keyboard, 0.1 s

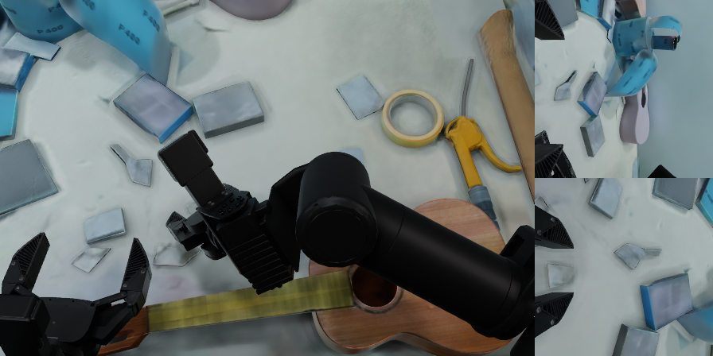R -99 743 296, -38 80 46, 78 0 63, 52. L -209 641 225, 6 29 95, 100 0 -6, 108. Camera 781, 0 91 42, 100 0 0

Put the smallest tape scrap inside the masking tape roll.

R> a1 f2 w1 x1
